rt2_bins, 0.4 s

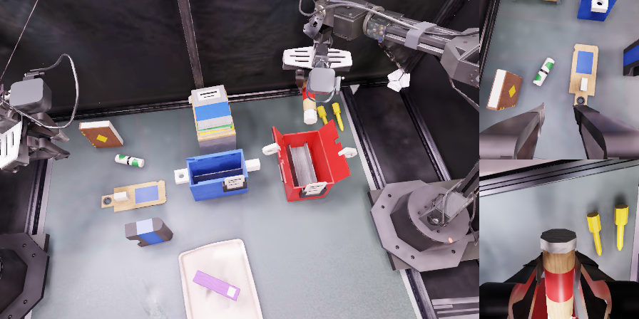R 349 -276 115, -9 1 -100, -18 -98 1, 29. L 213 269 201, 7 -42 -91, -99 -17 0, 27. Camera -122 -38 732, 43 -6 -90, -14 -99 0

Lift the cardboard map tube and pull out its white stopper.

0 114 144 164 132 136 91 170 128 128 128 128 128 128 126
